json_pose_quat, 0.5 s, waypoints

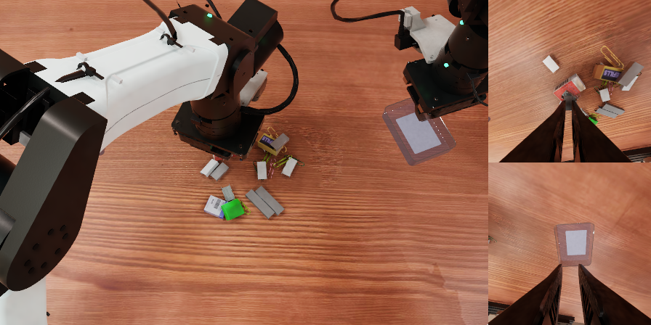R 348 -235 85, -1 0 -100, 34 -94 0, 25. L 306 44 37, 0 -3 -100, -38 -93 2, 12. Camera 12 15 701, 38 0 -92, 2 -100 1
{"right": {"position": [0.348, -0.235, 0.085], "rotation": [0.001, 0.985, 0.175, -0.003], "gripper": 0.025}, "left": {"position": [0.306, 0.044, 0.037], "rotation": [0.013, 0.981, -0.193, 0.001], "gripper": 0.012}}

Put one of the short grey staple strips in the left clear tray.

{"right": {"position": [0.347, -0.164, 0.098], "rotation": [-0.016, 0.999, -0.042, 0.022], "gripper": 0.023}, "left": {"position": [0.319, 0.064, 0.080], "rotation": [0.015, 0.962, -0.271, 0.031], "gripper": 0.004}}
